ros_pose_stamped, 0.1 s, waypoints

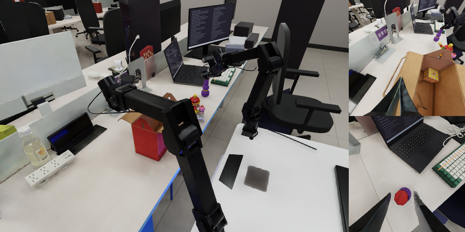R 328 -521 137, 59 -38 -71, -55 -84 0, 47. L 472 38 230, 32 -81 -49, -93 -37 -1, 0. Camera -26 613 688, 37 -72 -59, -89 -46 0
right_pose: {position: {x: 0.3278, y: -0.5208, z: 0.1365}, orientation: {x: 0.887, y: -0.265, z: 0.363, w: 0.108}}
right_gripper: {position: 0.0471}
left_pose: {position: {x: 0.4719, y: 0.0380, z: 0.2299}, orientation: {x: 0.713, y: -0.488, z: 0.418, w: 0.281}}
left_gripper: {position: 0.0000}

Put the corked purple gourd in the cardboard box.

right_pose: {position: {x: 0.3287, y: -0.5202, z: 0.1375}, orientation: {x: 0.886, y: -0.264, z: 0.365, w: 0.109}}
right_gripper: {position: 0.0416}
left_pose: {position: {x: 0.4716, y: 0.0382, z: 0.2304}, orientation: {x: 0.713, y: -0.488, z: 0.419, w: 0.280}}
